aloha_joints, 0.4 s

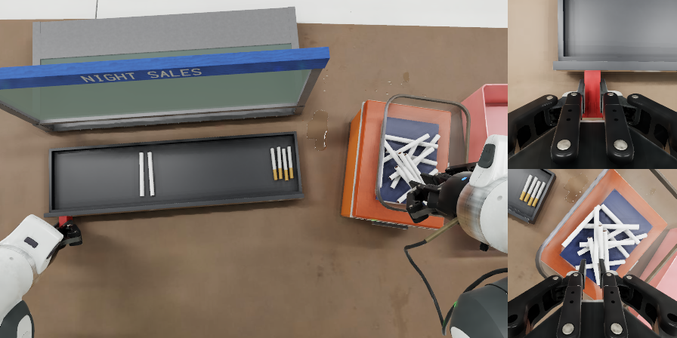R joints 41 -18 -25 -131 -13 130 -8, 520 -277 236, 28 5 -96, 53 -84 11, 20. L joints 0 -14 -6 -163 2 169 -10, 449 401 44, 34 3 -94, 8 -100 0, 18. Camera 446 18 877, 15 -2 -99, 0 -100 2
[0.000, -0.249, -0.103, -2.838, 0.039, 2.948, -0.177, 0.20, 0.710, -0.320, -0.440, -2.280, -0.221, 2.274, -0.145, 0.23]

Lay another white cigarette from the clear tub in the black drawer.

[0.000, -0.249, -0.103, -2.838, 0.039, 2.948, -0.177, 0.00, 0.708, -0.265, -0.461, -2.304, -0.216, 2.345, -0.153, 0.24]
